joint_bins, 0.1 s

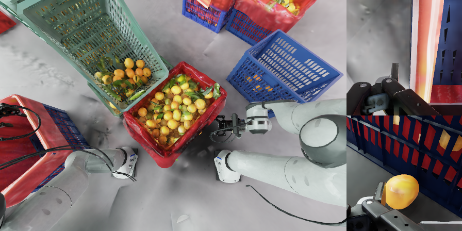R joints -13 0 -6 -171 70 109 10, 234 -245 108, 4 92 -38, 100 -5 -1, 87. L joints 3 -31 53 -122 24 101 2, 184 817 375, 1 0 -100, -72 70 -1, 70. Camera 67 -2 915, 29 3 -96, 3 -100 -2

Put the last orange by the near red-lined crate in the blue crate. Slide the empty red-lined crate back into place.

129 129 129 128 131 129 126 254 128 128 128 128 128 128 128 203
